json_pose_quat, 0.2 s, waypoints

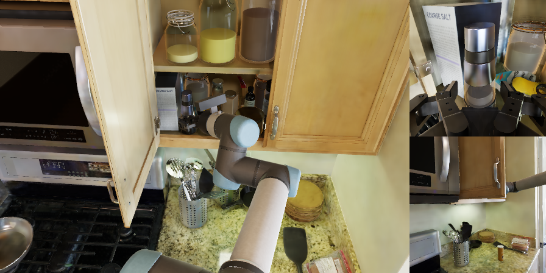R 765 112 580, 74 58 -35, 62 -78 0, 63. Camera -117 -5 1166, 80 7 -60, 8 -100 0
{"arm": {"position": [0.765, 0.112, 0.580], "rotation": [0.187, -0.776, -0.270, -0.539], "gripper": 0.063}}

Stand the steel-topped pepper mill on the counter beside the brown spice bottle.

{"arm": {"position": [0.782, 0.124, 0.579], "rotation": [0.185, -0.776, -0.267, -0.540], "gripper": 0.021}}
